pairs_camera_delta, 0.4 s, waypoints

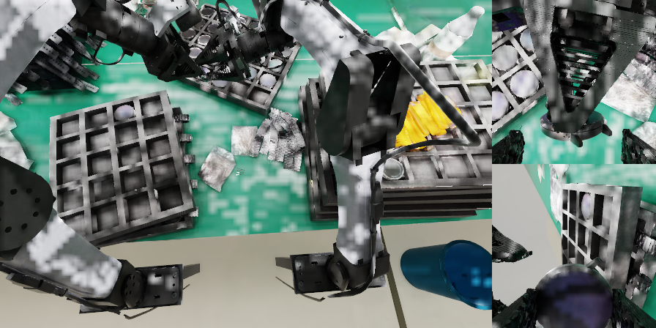R -90 -214 482, -92 32 21, 31 27 91, 48. L -116 -213 446, 58 1 81, 44 84 -32, 63. Camera 547, 3 -39 -92

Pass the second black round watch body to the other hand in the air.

R: position x=+0 y=+0 z=+0 grip=-6 | L: position x=+8 y=+2 z=+21 rotation rx=-0.2 ry=-0.4 rz=-1.0 grip=+1
